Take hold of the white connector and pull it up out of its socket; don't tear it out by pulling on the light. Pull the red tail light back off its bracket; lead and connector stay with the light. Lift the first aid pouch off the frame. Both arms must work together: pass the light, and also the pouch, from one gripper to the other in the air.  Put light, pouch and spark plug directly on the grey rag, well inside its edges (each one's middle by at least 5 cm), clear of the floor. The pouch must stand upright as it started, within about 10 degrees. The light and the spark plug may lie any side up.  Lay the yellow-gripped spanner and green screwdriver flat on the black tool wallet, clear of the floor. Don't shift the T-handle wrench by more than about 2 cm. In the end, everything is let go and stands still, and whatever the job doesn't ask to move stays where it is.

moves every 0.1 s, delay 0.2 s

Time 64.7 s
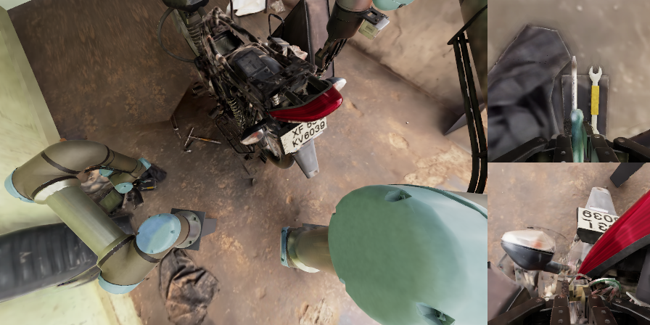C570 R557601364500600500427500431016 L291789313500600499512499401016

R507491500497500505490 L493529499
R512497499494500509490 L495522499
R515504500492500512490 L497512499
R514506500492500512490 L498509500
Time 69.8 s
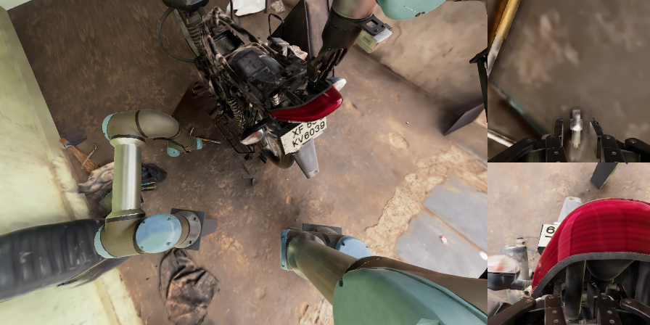C570 R548596345500600499419500441032 L368801384500600500517500401034

R500505500501500500468 L500504500500500500467
R500503500501500500468 L500502500500500500467
R500501500500500500468 L500500500500500500468
R499500499499500500480 L500500500500500500485
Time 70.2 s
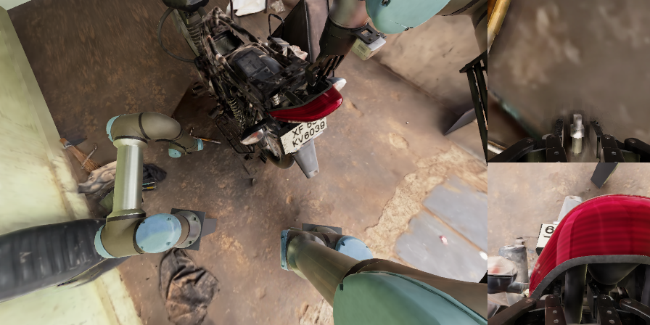C570 R548599345500600500419500441026 L368804384500600500517500401025

R499500499499500500480 L500500500500500500486
R500501499500500500480 L500500500500500500486
L500500500500500500486
hold
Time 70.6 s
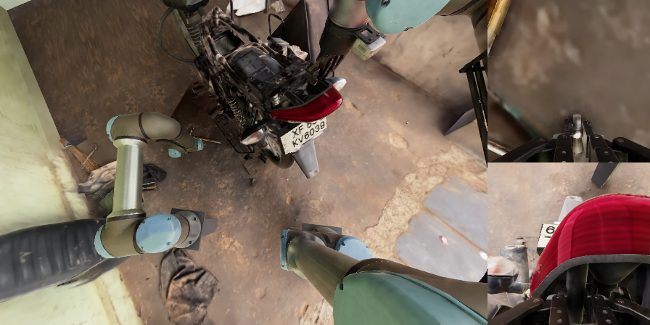C570 R549599345500600500419500441020 L368804384500600500517500401015

hold
hold
R499501498 L500493500
R498500497 L500485500
R499500497 L497470493
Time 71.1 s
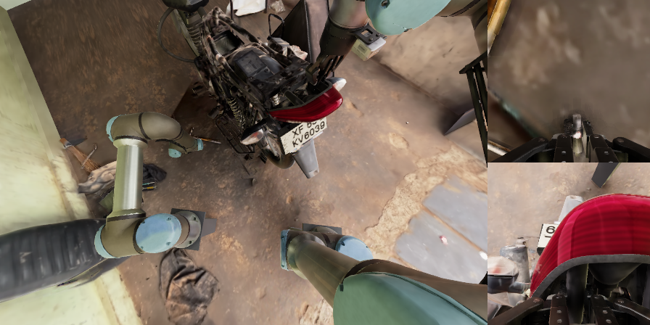C570 R549599345500600500419500441020 L368804384500600500517500401015

R499500497 L494461486
R499500497 L486461465500498500490
R499500497 L480466450500497500490
R499500497 L476470439500497500490
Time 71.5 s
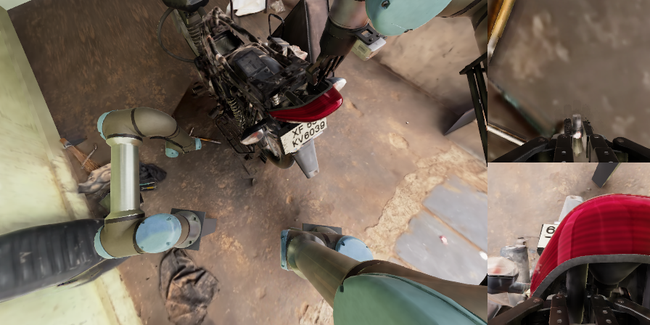C570 R549599345501600500419501441020 L367794379500600499517499402015

R499500497 L476470439501497501490
R499500497 L476471439501497501490
R499500497 L476471438501497500490
R499500497 L476471439501497500490
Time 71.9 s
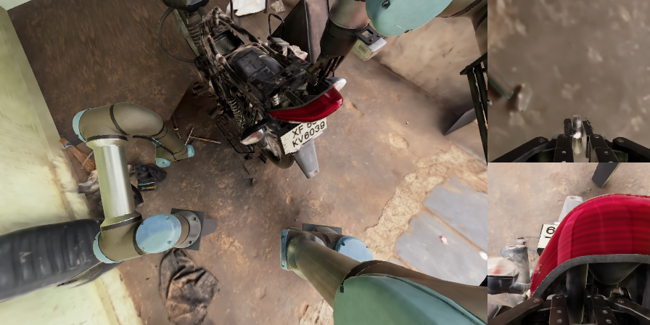C570 R549599345501600500419501441020 L359784357500600499521499402015

R499500497 L477471438500497500490
R499500497 L478472437500495500490
R499500497 L478473436500495500490
R499500498 L479475435501493500490
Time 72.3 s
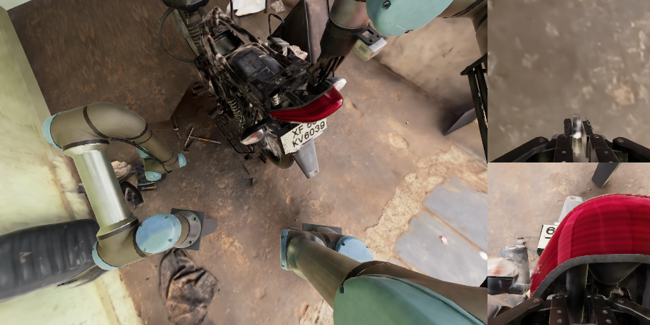C570 R549599344501600500419501441020 L350772330500600499526499404015

R499500498 L480476435501493500490
R499501498 L481478434501490500490
R499501498 L482479434500490500490
R498500499 L483481433500488501490
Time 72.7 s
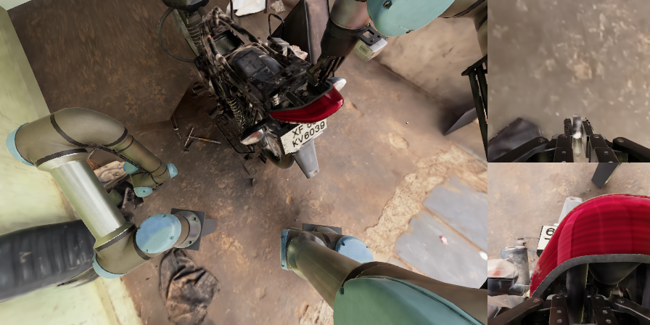C570 R549599344501600500419500441020 L343765308500600500534499406015

R498500499 L484482432500487501490
R498500499 L485484431500485501490
R498500499 L486484430500485500490
R498500499 L488486430501484500490
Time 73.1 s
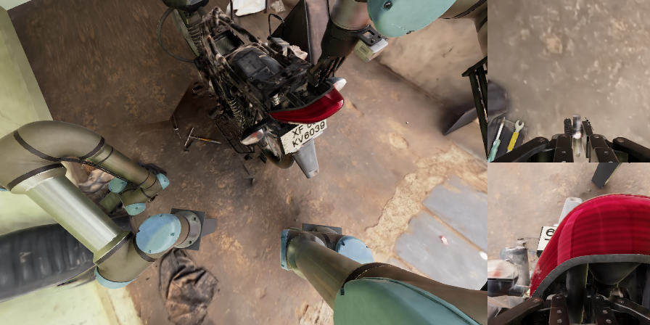C570 R549599344501600500419501441020 L337757280500600499551499414015

R498500499 L490487429501483500490
R498500499 L494488429501482500490
R498500499 L497488428500483500490
R498500499 L501490428500483500490
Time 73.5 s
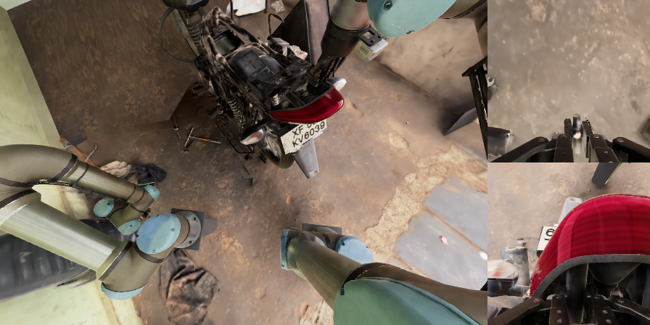C570 R549599344501600500419501441020 L334753253500600500568500427015

R499500498 L504491428500482501490
R499500498 L509492428500481501490
R499500498 L512493429500481501490
L516495430500482500490
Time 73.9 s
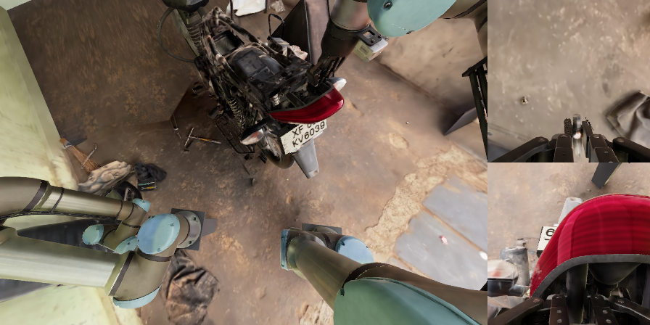C570 R549599344501600500419501441020 L336750226500600500583500445015

L520497430500482500490
R499500498 L523500431500483500490
R499500498 L525503431500483500490
R500500497 L527507433500484500490
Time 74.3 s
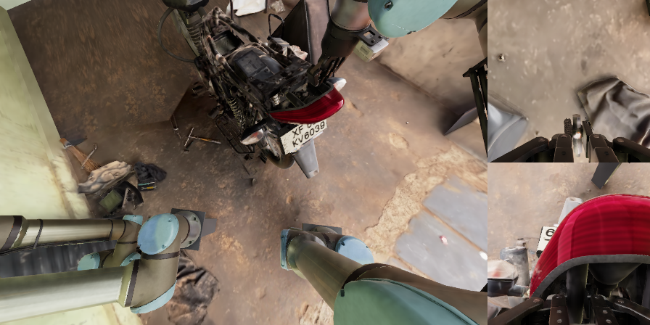C570 R549599344501600500419501441020 L342749203500600500593500463015

R500500497 L529510434500484500490
R501500495 L531514436500485500490
R502500495 L532516436500486500490
R503500493 L533520437500487500490
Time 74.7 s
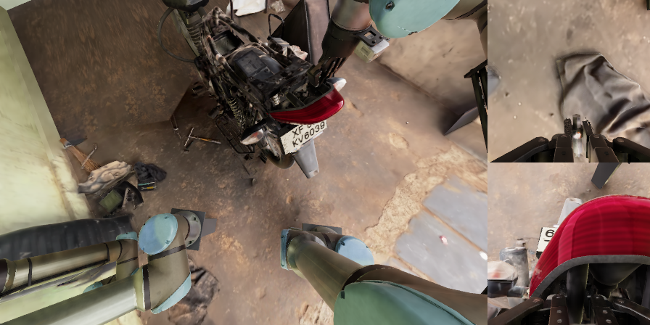C570 R550598343500600500419500441020 L352751179500600500599500483015

R504500493 L534521438500487500490
R505499491 L535523440500488500490
R506499491 L536523441500488500490
R507499490 L535524441500488500490
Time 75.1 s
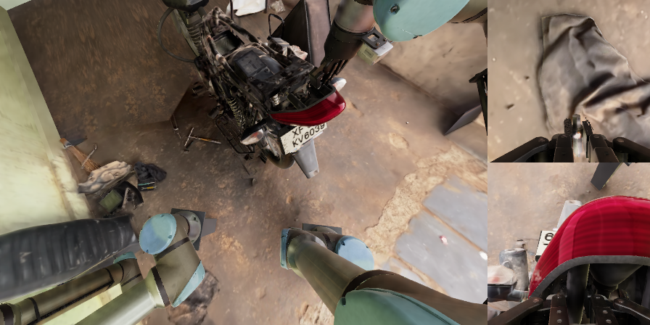C570 R551598341500600500419500441020 L366760153500600500600500502015

R507499490 L535524441500488500490
R507499489 L531521448500490500490
R506499490 L528518454500491500490
R504500494 L520513468500494500490
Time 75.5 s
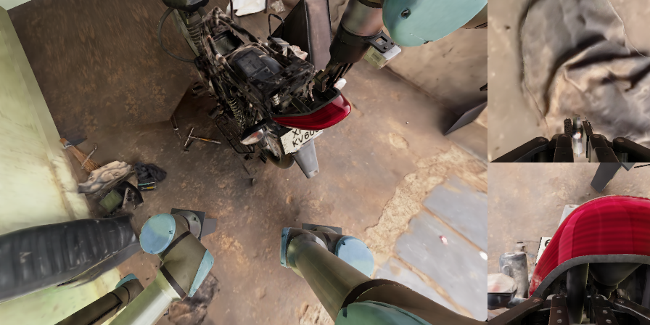C570 R553598337500600500419500441020 L379768131500600500599500517014

R502500497 L515509477500495500490
L507504490
L503502495
hold
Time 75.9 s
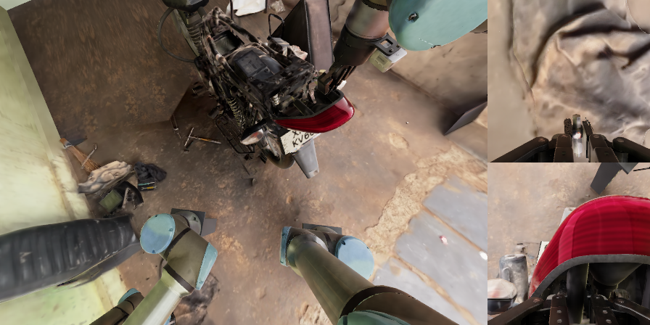C570 R554597335500600500419500441020 L384772122501600500597500523014

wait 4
L502507497
L504514494
L508530488
L511541484
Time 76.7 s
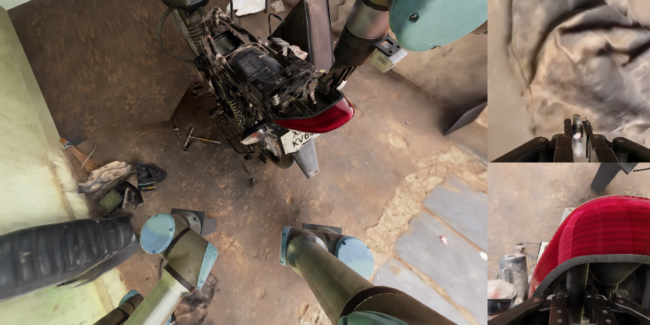C570 R554598335500600500419500441020 L385775121501600500597499524014

L513550483
L512550485
L507540492
L503529497
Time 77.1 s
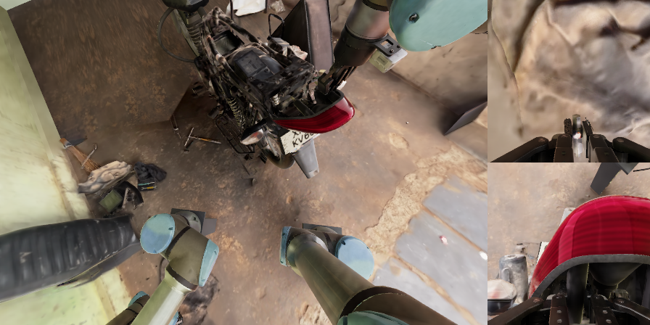C570 R554598335500600500419500441020 L389789116501600500597499524014

L500515500
L499509500
L499504500500500501518
L499502500500500501518
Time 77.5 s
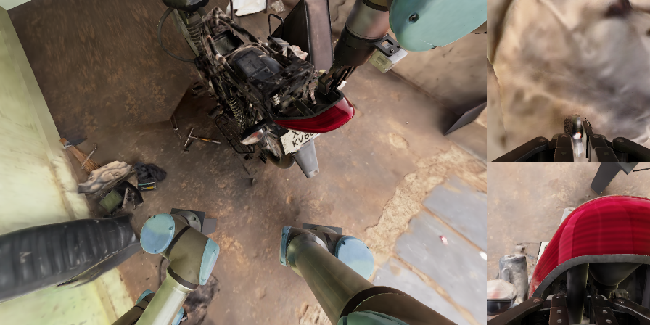C570 R554598335500600500419500441020 L390799114501600500597499524014

L500501500500500500518
L500500500500500500509
hold
hold
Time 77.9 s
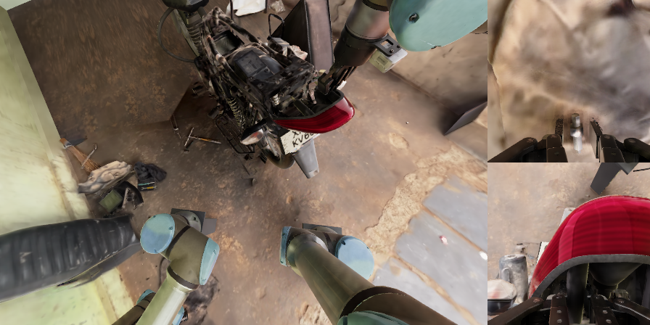C570 R554598335500600500419500441020 L390800114500600500597500524032

hold
hold
R503494496 L500492500
R506489491 L500484500
R503472486 L499466500
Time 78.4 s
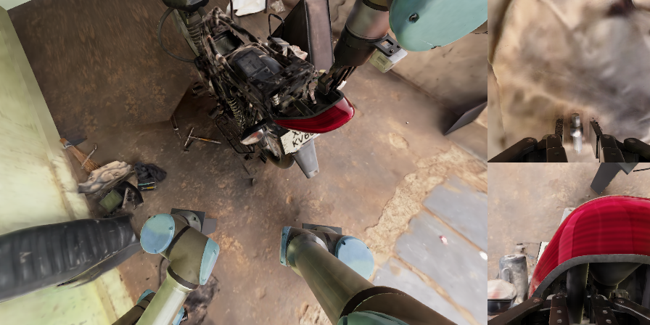C570 R554597335500600500419500441020 L390799114500600500597500524032

R497459484 L497454501
R480447484 L483445513500505501510
R466445485 L470445524500510502510
R445460486 L458450536501515502510
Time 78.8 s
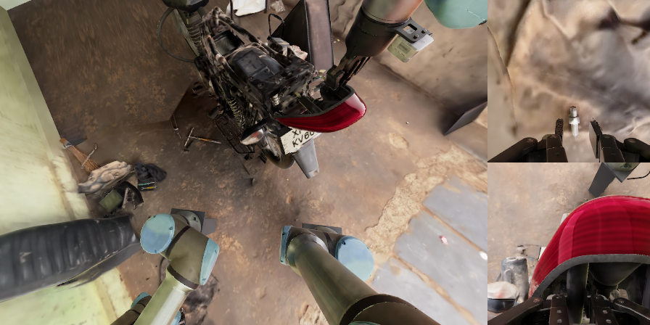C570 R554587330500600500419500441020 L390787115500600500597500524032

R434478486 L454456539501515503500
R426494486 L452460543501516503500
R426496487 L453460543500516503500
R426499489499500501490 L455459546501517503500
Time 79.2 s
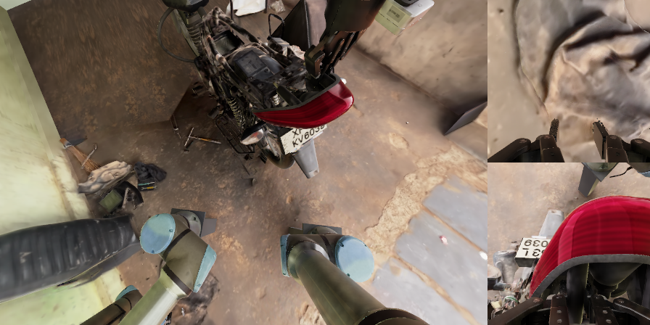C570 R534574325500600500419500441020 L375770128497600502600503507042

R425500490 L456460548501517503500
R425504494498499503490 L459461551502517503500
R424507496497499504490 L461462552501517502500
R425512502496498506490 L464462555502517502500
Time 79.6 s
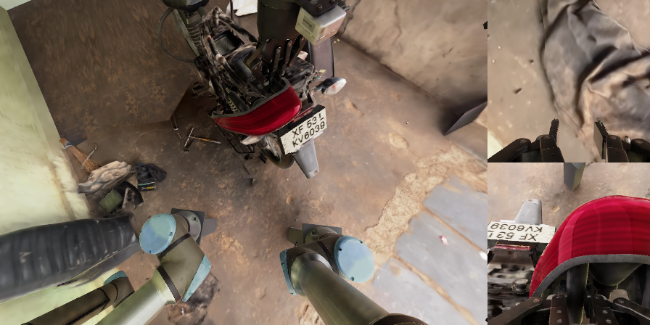C570 R507573320499600499419499441020 L359755146494600504599506485042

R425514504495498506490 L466463557502518503500
R426518509495498508490 L469464559503519503500
R426519510494498509490 L471465560502519502500
R428524510494498509490 L473466562502519502500
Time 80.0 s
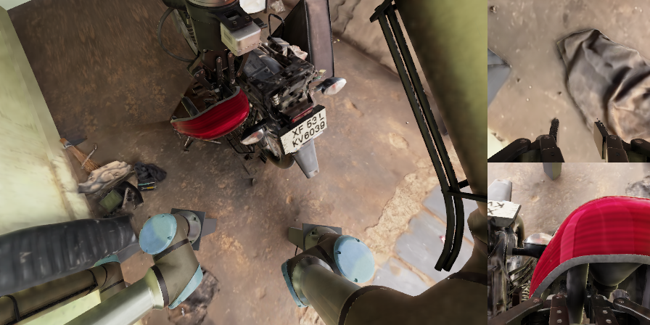C570 R476578321491599493422488439020 L344740169492599509591511461042

R430528508494498507490 L476467564503519502500
R443534504497499504490 L479468565504520501500
R454537500498499502490 L481468566503520501500
R471531497 L484468567503520501500
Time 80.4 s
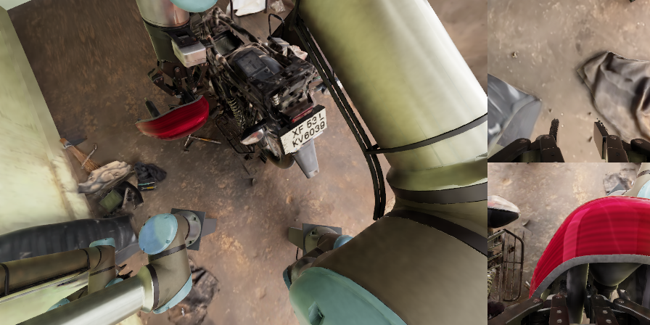C570 R451588324481597486425477438020 L335728192493599514579514440042

R479523497 L487469568503520501500
R491511498 L490469569504521500500
R495505499 L492470569503521500500
L495469569503521500500
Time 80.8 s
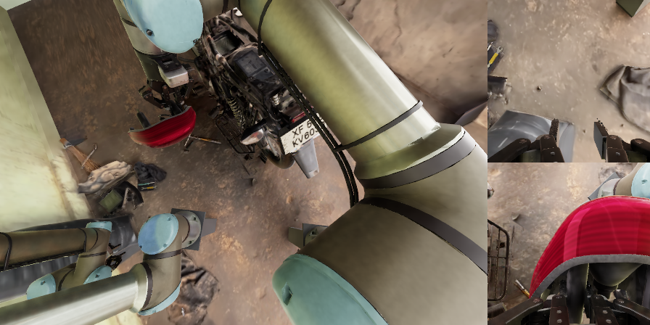C570 R442597323481597485425476438020 L330716217497598519561517422042

L497469569503520500500
L501468569504520499500
L502467568504520499500
L506466567503520499500
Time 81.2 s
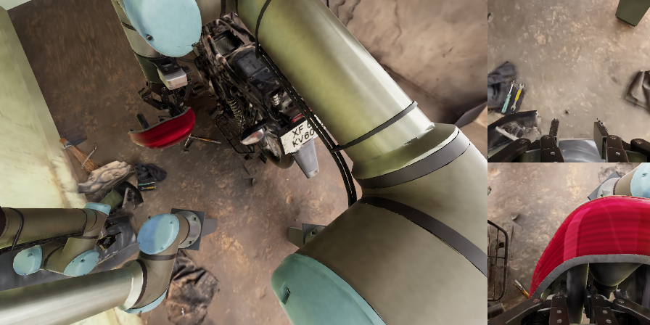C570 R442597323481597485425476438020 L329707239503597523541520411042

L508465567503520499500
L513463565503519498500
L515462564503519498500
L519460561502518498500
